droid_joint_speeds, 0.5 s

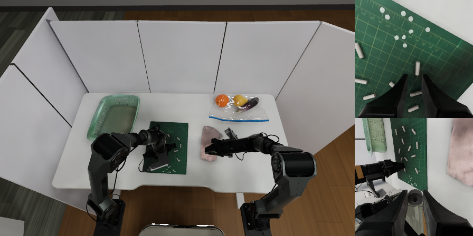R joints 1 96 -37 73 55 -47, 256 -119 120, 9 80 -60, -8 -59 -80, 21. L joints -35 113 -58 2 40 120, 258 111 24, -1 0 -100, -38 93 0, 19. Camera -131 -2 993, 54 3 -84, 3 -100 -2

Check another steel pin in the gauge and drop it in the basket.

[0.00, 0.00, 0.00, 0.00, 0.00, 0.00, 1.00, 0.00, 0.03, 0.04, 0.00, -0.07, 0.00, 0.80]
